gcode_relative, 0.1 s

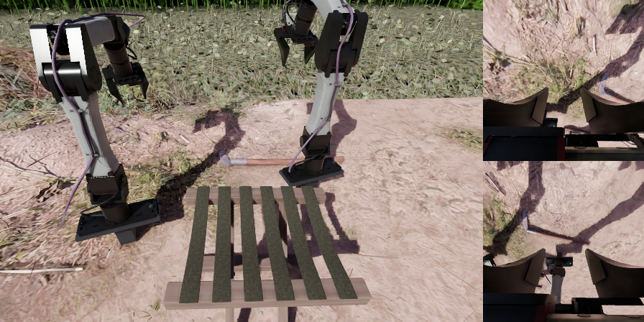R 275 -356 388, 45 -1 -89, -2 -100 0, 87. L 371 228 291, 48 1 -88, 14 -99 7, 72. Camera -545 139 623, 76 -27 -59, -33 -94 0

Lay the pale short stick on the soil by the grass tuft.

T2 G91 G1 X12.7 Y-15.3 Z-13.3 A-0.4 B-0.4 C1.2 S63.9
